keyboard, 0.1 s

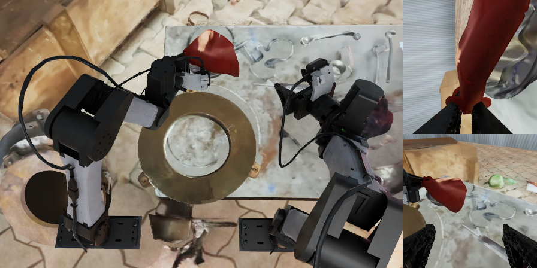R 215 652 384, -47 31 82, 87 1 49, 78. L -55 739 518, 31 30 90, 0 95 -31, 12. Camera 803, -1 94 35, 100 1 0

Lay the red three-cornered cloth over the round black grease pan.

L> x12
